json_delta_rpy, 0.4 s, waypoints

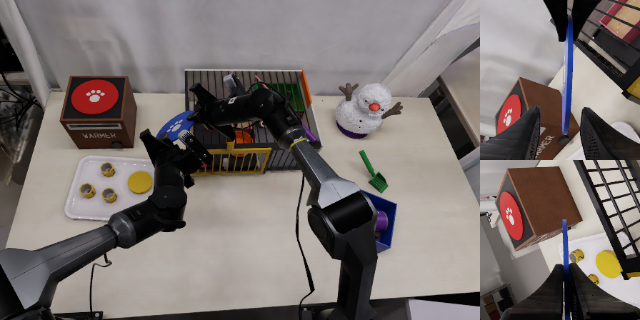R 464 35 246, 31 69 -65, -35 -56 -75, 4. L 387 90 248, 88 11 -46, -33 -55 -76, 31. Camera 3 3 867, 48 -11 -87, -3 -99 10

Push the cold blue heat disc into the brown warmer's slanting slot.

{"right": {"rotation": {"roll": 0.2, "pitch": -0.4, "yaw": 0.0}, "grip": 0.00}, "left": {"position": {"x": 14.0, "y": -5.3, "z": -7.4}, "rotation": {"roll": -0.5, "pitch": -0.5, "yaw": -0.5}}}
